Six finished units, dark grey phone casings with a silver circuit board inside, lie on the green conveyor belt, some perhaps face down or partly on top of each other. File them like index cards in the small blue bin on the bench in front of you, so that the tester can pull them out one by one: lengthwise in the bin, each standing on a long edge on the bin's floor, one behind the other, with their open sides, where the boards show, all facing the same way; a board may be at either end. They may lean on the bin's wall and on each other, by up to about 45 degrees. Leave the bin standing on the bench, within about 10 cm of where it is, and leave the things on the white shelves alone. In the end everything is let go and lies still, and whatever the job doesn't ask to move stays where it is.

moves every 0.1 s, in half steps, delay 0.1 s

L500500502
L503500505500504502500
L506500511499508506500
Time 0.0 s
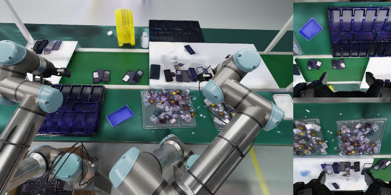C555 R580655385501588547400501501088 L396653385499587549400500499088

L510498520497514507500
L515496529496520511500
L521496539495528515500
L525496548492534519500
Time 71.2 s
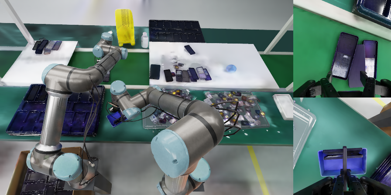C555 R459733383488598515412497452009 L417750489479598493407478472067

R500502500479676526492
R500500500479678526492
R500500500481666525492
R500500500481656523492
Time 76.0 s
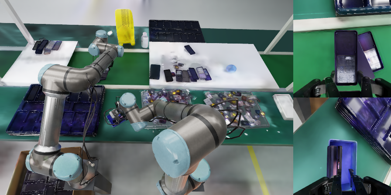C555 R461738382474592530442461572023 L419747489495600492401496509053

R490448512547484540500 L502440500489530463490
R490452512547484540500 L502450498489530463490
R490454510547484540500 L502452498487530463490
R495468507537488531500 L502464500491524472490
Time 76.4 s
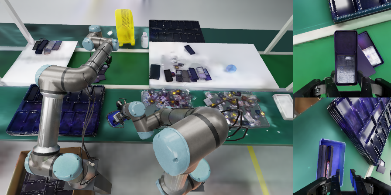C555 R460732384457579544447438558027 L419739489509599486403512522053

R497476504524492521500 L502476500494516480490
R498486500514496511500 L502486500496510489490
R498492500507498505500 L500492500499504494490
R498496500 L500496500
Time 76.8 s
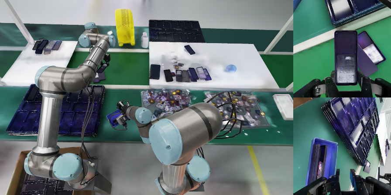C555 R459729385448568552452427548027 L420736489517597482407522529053

hold
hold
hold
hold
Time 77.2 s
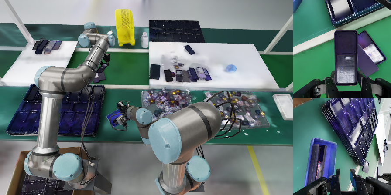C555 R459728385447567552452426547027 L420736489518597482407523529053

hold
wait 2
L505498497
L519498483498504498490
L540498463495508493490
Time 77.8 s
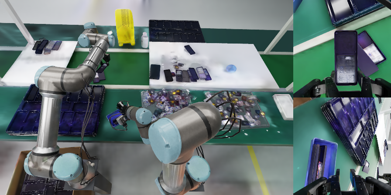C555 R459729384447567552452426547027 L420736489518597482407523529053

L567498436494514487490
L592496404492520480490
L612496373490524476490
L626496341489528471490
